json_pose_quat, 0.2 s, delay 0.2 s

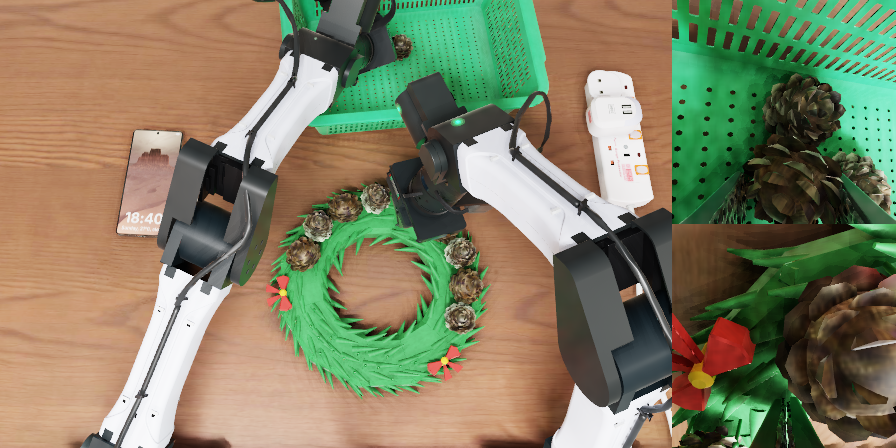R 324 -74 42, -3 21 -98, -95 -32 -4, 0. L 602 -31 35, 59 -29 -76, 11 -90 43, 38. Camera 34 30 899, 32 -1 -95, 0 -100 1
{"right": {"position": [0.324, -0.074, 0.042], "rotation": [0.079, -0.810, 0.577, 0.072], "gripper": 0.000}, "left": {"position": [0.602, -0.031, 0.035], "rotation": [0.193, 0.929, 0.119, 0.291], "gripper": 0.038}}

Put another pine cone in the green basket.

{"right": {"position": [0.308, -0.088, 0.021], "rotation": [0.045, -0.811, 0.578, 0.075]}, "left": {"position": [0.605, -0.031, 0.032], "rotation": [0.191, 0.928, 0.119, 0.296], "gripper": 0.000}}
